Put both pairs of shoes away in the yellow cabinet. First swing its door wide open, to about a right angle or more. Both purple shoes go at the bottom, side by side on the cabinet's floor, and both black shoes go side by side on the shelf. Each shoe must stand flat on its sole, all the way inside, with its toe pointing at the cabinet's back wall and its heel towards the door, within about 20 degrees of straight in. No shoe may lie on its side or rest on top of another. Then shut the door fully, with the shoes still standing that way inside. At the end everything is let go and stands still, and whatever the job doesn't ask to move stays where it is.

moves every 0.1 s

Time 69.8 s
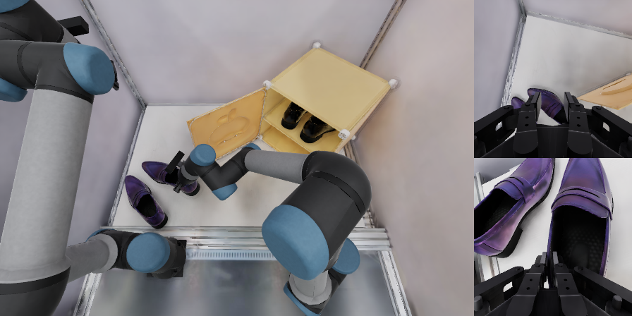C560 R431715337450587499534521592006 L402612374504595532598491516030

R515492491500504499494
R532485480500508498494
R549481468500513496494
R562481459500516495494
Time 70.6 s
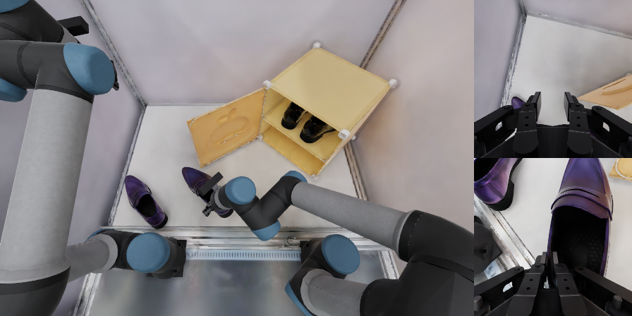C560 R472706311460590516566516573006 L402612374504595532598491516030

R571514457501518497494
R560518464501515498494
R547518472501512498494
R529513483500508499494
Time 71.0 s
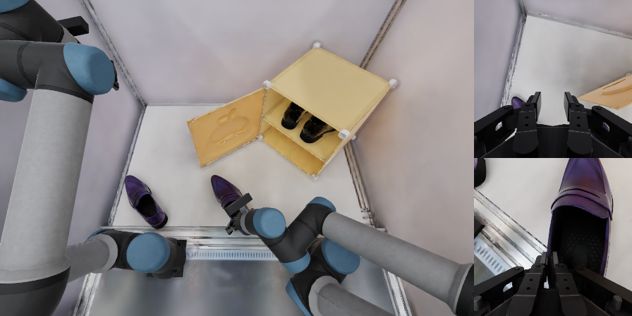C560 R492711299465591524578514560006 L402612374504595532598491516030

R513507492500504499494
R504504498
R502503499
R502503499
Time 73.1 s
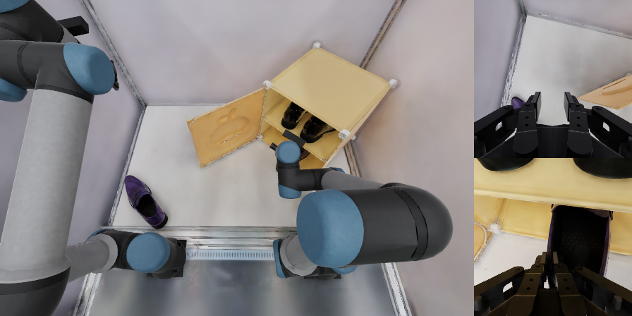C560 R550716380514585551581519445006 L402612374504595532598491516030

R550504527503518500494
R522501513502508500494
R506499505
R501498502
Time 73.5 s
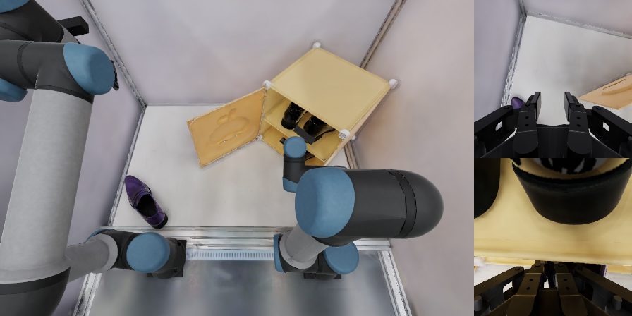C560 R559717384520584551575520437006 L402612374504595532598491516030

hold
hold
hold
R500499501498500497524
R499499501496500495524
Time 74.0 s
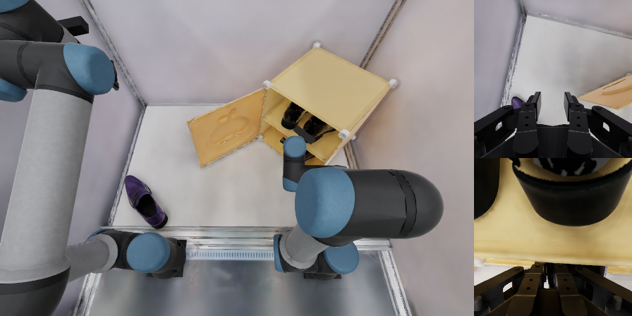C560 R559717385522584550575518436013 L402612374504595532598491516030

R499499502495500494524
R499500501495501495511
R500501501497501497500
R499501500
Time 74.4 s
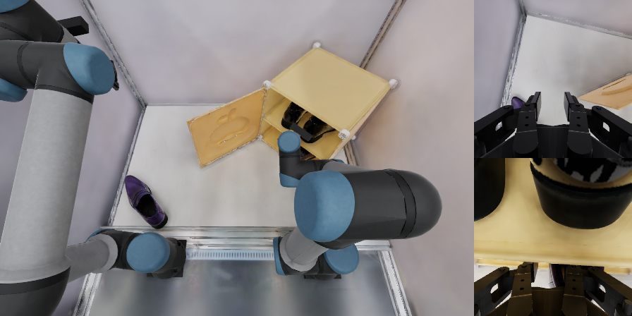C560 R559716385527585546575511435030 L402612374504595532598491516030

hold
hold
hold
R498495496499500499500
R493480486500502495500
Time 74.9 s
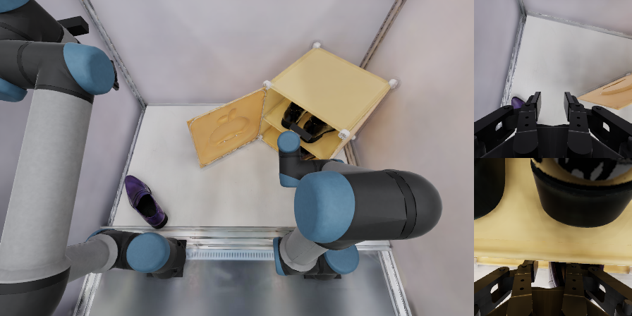C560 R558715384528585545575510435030 L402612374504595532598491516030

R488459473501505490500
R485445464503506487500
R488443464504505487500
R492458474504503491500
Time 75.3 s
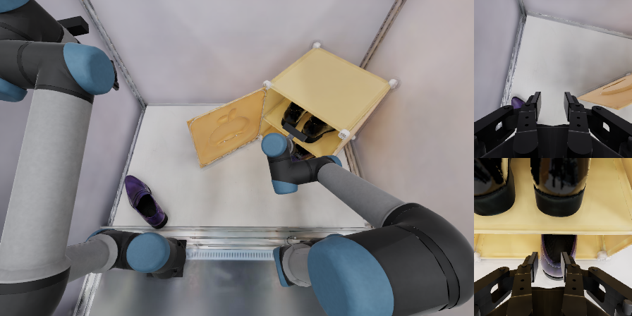C560 R554698372543578545572501430030 L402612374504595532598491516030

R497479487502502495500
R499494497
hold
hold
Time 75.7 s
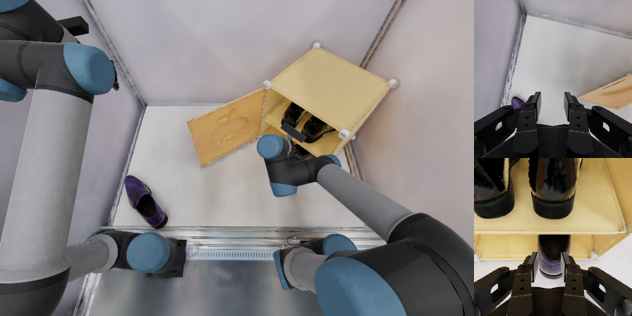C560 R553695370546577545571499429030 L402612374504595532598491516030

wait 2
R499506501
R497525501
R496548499
R496563494
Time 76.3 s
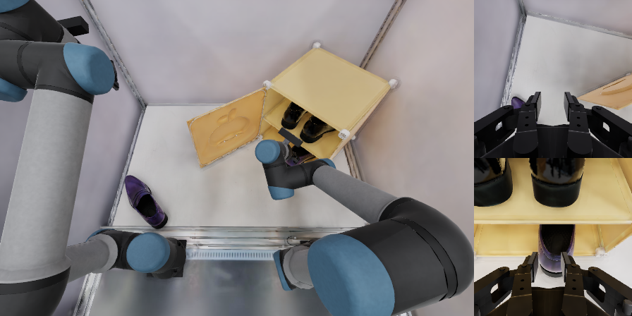C560 R552705371546577545571500429030 L402612374504595532598491516030

R498565488
R499556485
R500538486
R500518492
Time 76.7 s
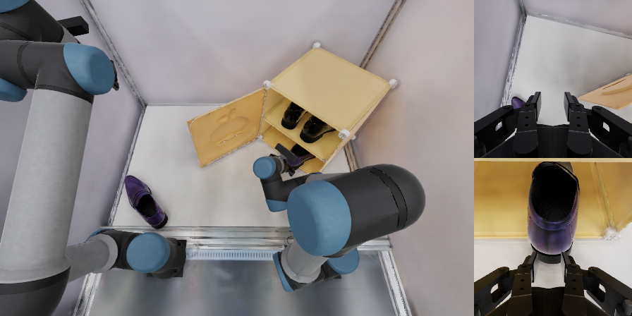C560 R551723367546577545571500429030 L402612374504595532598491516030

R501505496
R501502498
R501501498
R501501498
R501501498
hold
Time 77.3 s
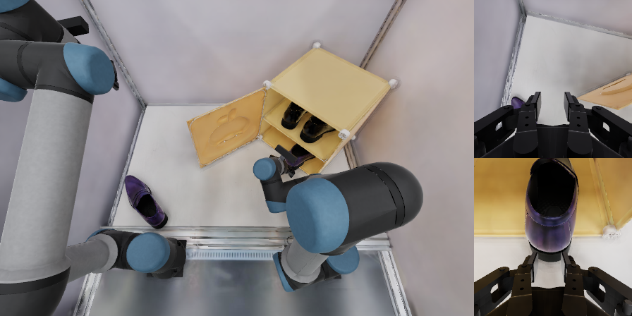C560 R552724366546577545571499429030 L402612374504595532598491516030

hold
R509501510
R529501533
R550502552
R550501548
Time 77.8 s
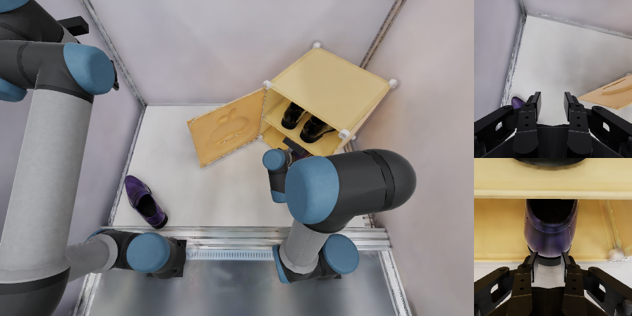C560 R563724378546577545571499429030 L402612374504595532598491516030

R529500526
R508499508
hold
hold
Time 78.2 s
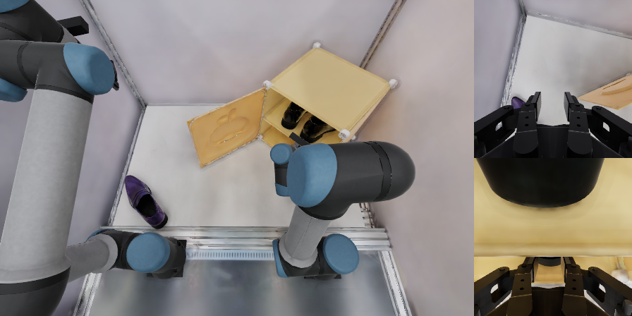C560 R568724381546577545571499429030 L402612374504595532598491516030

hold
hold
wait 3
R483497503499494501500
R438485508497479503500
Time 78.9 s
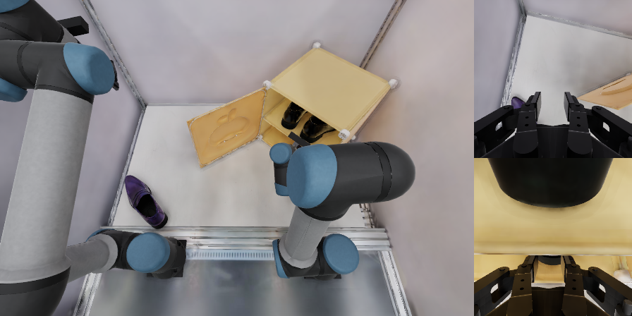C560 R564723382543577547574499433030 L402612374504595532598491516030

R383469505495461505500
R348454490493450505500
R398467487496466503500
R413468477497471502500
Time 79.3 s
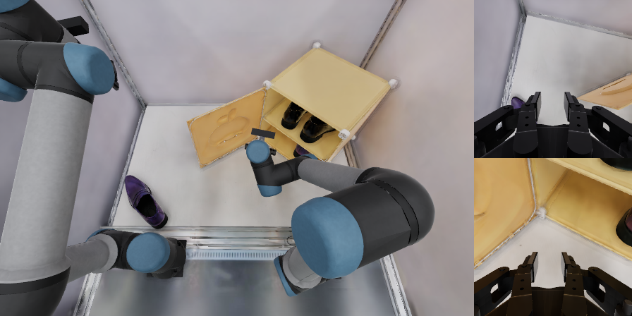C560 R521711380513583555597501476030 L402612374504595532598491516030

R440477478498479502500
R450480481498483501500
R489494494500495501500
hold
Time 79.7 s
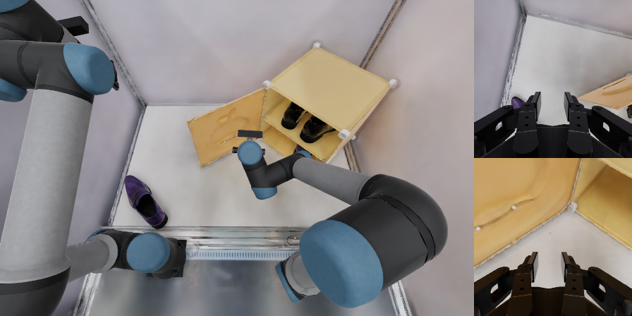C560 R507706375502584555600502493030 L402612374504595532598491516030

hold
hold
hold
R492500499499499499500
R469500497497495499500
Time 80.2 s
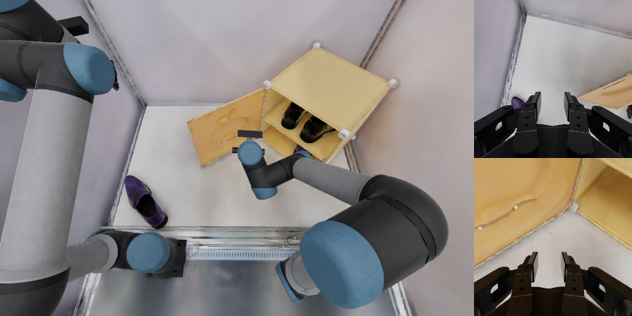C560 R507705375502584555600502493030 L402612374504595532598491516030

R436500492494488498500
R404501481491482497500
R381502464490478495500
R368504444489476494500
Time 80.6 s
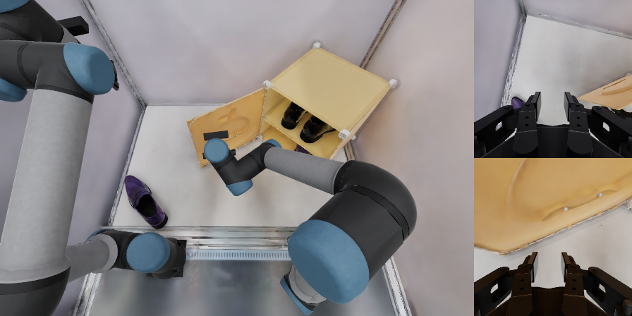C560 R470705367495589545599498517030 L402612374504595532598491516030

R366505423490475492500
R415503445493484495500
R423504436494485494500
R424504424494484493500
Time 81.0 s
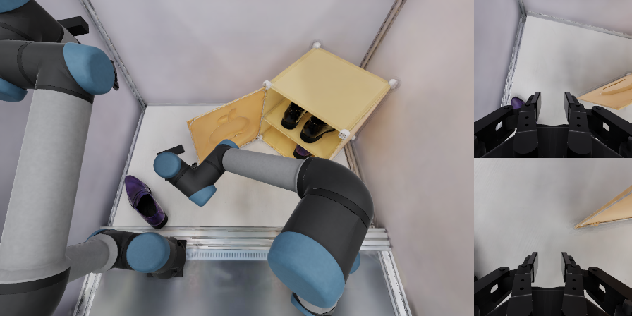C560 R434706343493594534592493540030 L402612374504595532598491516030

R409505399494480491500
R436505414495484493500
R463504443497490496500
R485503474499496498500
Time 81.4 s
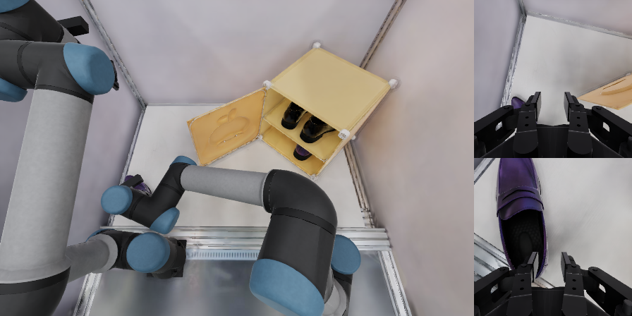C560 R412707316494596528582489556030 L402612374504595532598491516030

R496502494
R499502500
R499502500
R500502500
R500502500
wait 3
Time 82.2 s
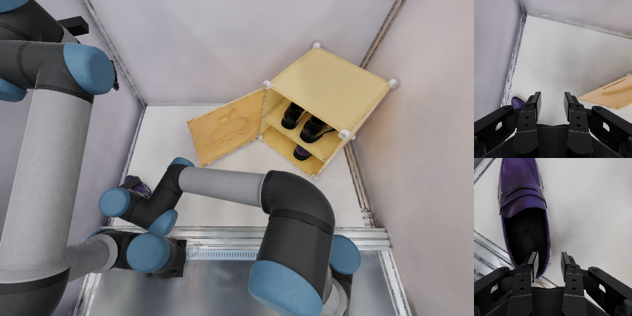C560 R411708315495596528582488556030 L402612374504595532598491516030

R498515504
R497543511
R497554514500499500500
R500536509
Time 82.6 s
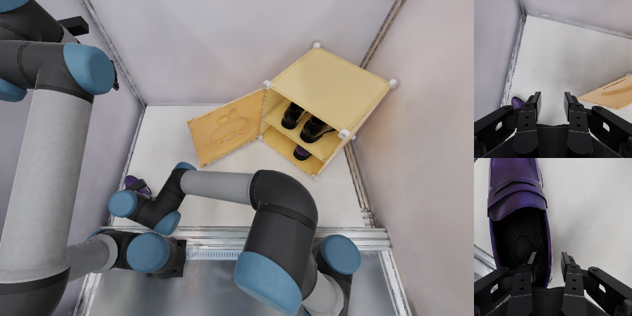C560 R410721318494596528582488557030 L402612374504595532598491516030

R501511503
hold
hold
hold
R501500500500500499470
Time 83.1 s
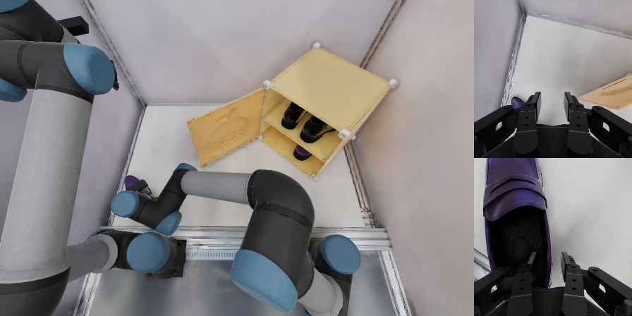C560 R410722318494596528581488557029 L402612374504595532598491516030

R501500500501500498470
R500499500502500496473
R499500500503500495489
R498499500504500495494
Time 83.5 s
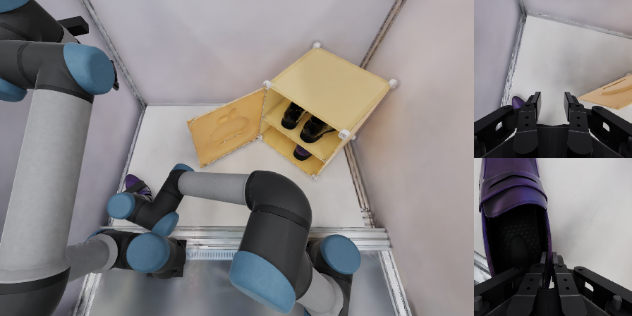C560 R411722318499595530581483557006 L402612374504595532598491516030

R499499500504500496494
R499493500502500498494
R499487500
R498482500
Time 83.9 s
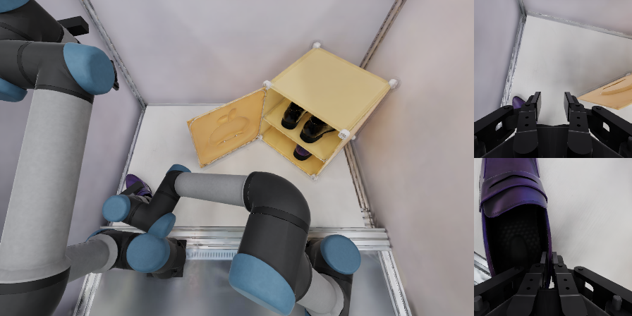C560 R411720318502595532580479556006 L402612374504595532598491516030

R498480500
R498485501
R498491501
R498495501
